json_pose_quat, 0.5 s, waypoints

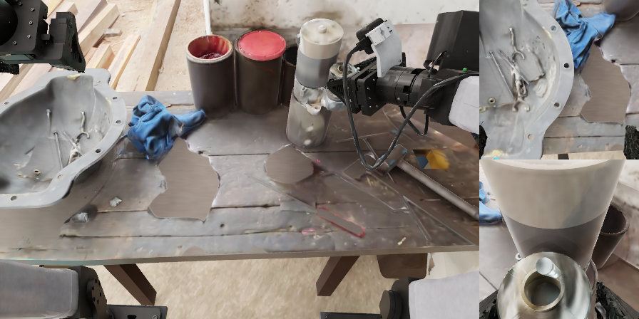R 390 -174 209, 71 57 -42, 65 -75 9, 55. L 269 273 318, 47 -1 -88, 2 -100 3, 94. Camera -90 -7 567, 62 3 -78, 4 -100 -1
{"right": {"position": [0.390, -0.174, 0.209], "rotation": [0.153, -0.780, -0.316, -0.518], "gripper": 0.055}, "left": {"position": [0.269, 0.273, 0.318], "rotation": [0.011, 0.970, 0.013, 0.244], "gripper": 0.094}}

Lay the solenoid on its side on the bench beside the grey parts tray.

{"right": {"position": [0.392, -0.173, 0.209], "rotation": [0.147, -0.787, -0.304, -0.516], "gripper": 0.051}}
